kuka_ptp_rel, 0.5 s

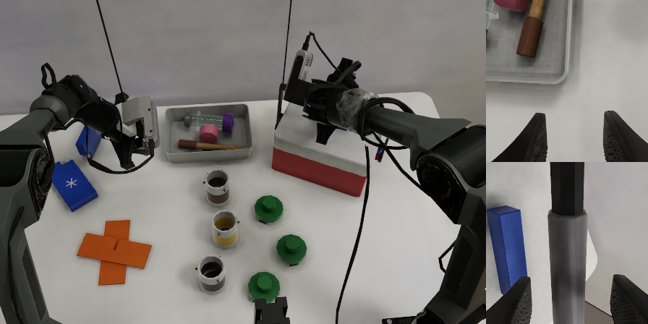R joints 29 104 -72 -55 48 0, 443 -227 193, 62 -35 -70, 61 -34 72, 45. L joints -5 117 -83 -33 51 102, 438 168 118, 19 -45 -88, -98 -7 -18, 31. Camera -211 34 919, 58 -6 -81, -10 -99 0

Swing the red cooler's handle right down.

R: PTP_REL {A1 -0.04, A2 -0.03, A3 0.24, A4 -0.13, A5 -0.18, A6 0.20}
R: GRIP(43.8)
L: GRIP(31.7)
